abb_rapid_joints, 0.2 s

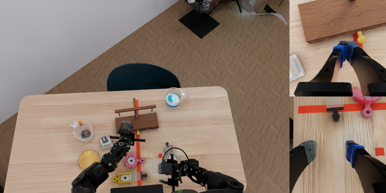R joints 25 59 -72 86 14 32 12, 164 -101 73, 3 65 -76, 100 -7 -2, 45. L joints -35 -15 60 65 -48 30 28, 371 39 76, 61 -12 -78, -17 -98 1, 0. Camera -29 -26 1299, 44 -2 -90, -6 -100 -1
T_ROB_R: MoveAbsJ [25.3,59.4,-71.7,86.5,14.0,32.3,11.9], vmax, fine, tool0;
T_ROB_R: g_MoveTo 45.0;
T_ROB_L: MoveAbsJ [-35.1,-15.0,60.0,65.2,-47.6,29.7,27.7], vmax, fine, tool0;
T_ROB_L: g_MoveTo 0.0;

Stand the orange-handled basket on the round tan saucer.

T_ROB_R: g_MoveTo 44.1;
T_ROB_L: MoveAbsJ [-26.6,-30.3,58.7,85.5,-48.0,32.7,28.1], vmax, fine, tool0;
T_ROB_L: g_MoveTo 15.0;
